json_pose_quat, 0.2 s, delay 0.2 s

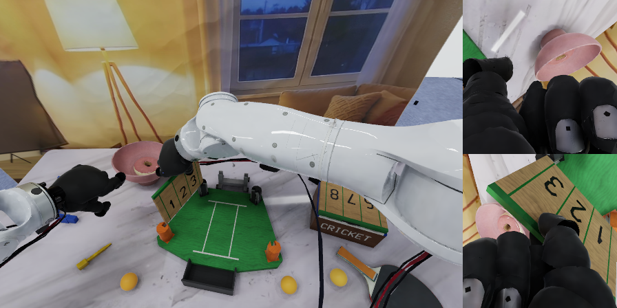R 540 132 192, 22 -13 -97, -51 -86 0, 4, tips -46 -122 187, -37 -133 191, -50 -116 104, -25 -109 113, -14 -106 107. L 464 294 195, 26 -14 -96, 95 -11 28, 31, tips -23 118 209, -10 147 209, -23 116 122, -2 109 119, 11 106 111. Camera 164 -9 619, 72 1 -69, 0 -100 -2
{"right": {"position": [0.540, 0.132, 0.192], "rotation": [0.032, 0.957, -0.262, 0.122], "gripper": 0.004, "thumb": [-0.046, -0.122, 0.187], "index": [-0.037, -0.133, 0.191], "middle": [-0.050, -0.116, 0.104], "ring": [-0.025, -0.109, 0.113], "little": [-0.014, -0.106, 0.107]}, "left": {"position": [0.464, 0.294, 0.195], "rotation": [0.140, 0.744, 0.652, 0.052], "gripper": 0.031, "thumb": [-0.023, 0.118, 0.209], "index": [-0.010, 0.147, 0.209], "middle": [-0.023, 0.116, 0.122], "ring": [-0.002, 0.109, 0.119], "little": [0.011, 0.106, 0.111]}}

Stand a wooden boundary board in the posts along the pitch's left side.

{"right": {"position": [0.540, 0.136, 0.183], "rotation": [0.015, 0.956, -0.265, 0.127], "gripper": 0.000, "thumb": [-0.047, -0.122, 0.186], "index": [-0.038, -0.133, 0.191]}, "left": {"rotation": [0.139, 0.744, 0.652, 0.051], "gripper": 0.034, "index": [-0.009, 0.146, 0.209]}}
